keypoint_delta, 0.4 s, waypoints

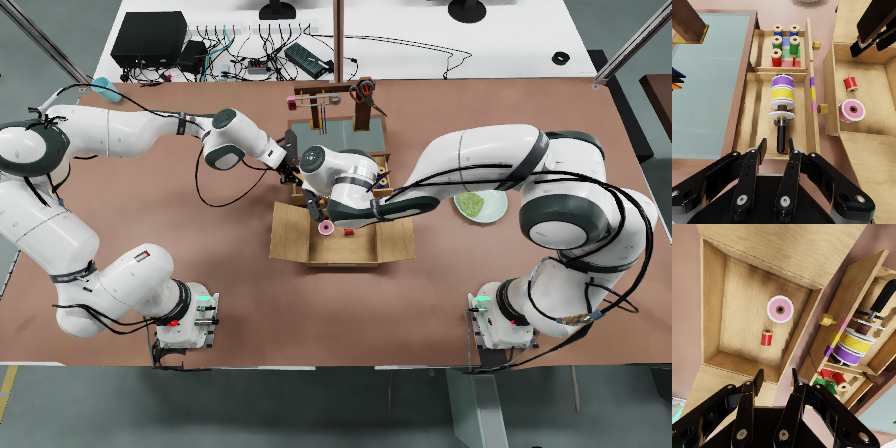R 34 894 407, 27 96 9, -35 1 94, 50. L -150 926 553, 45 89 3, 7 0 -100, 38. Camera 1027, -1 93 37, 100 1 0

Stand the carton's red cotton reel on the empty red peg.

R456533471519489497544488494 L500500500500500504500500495
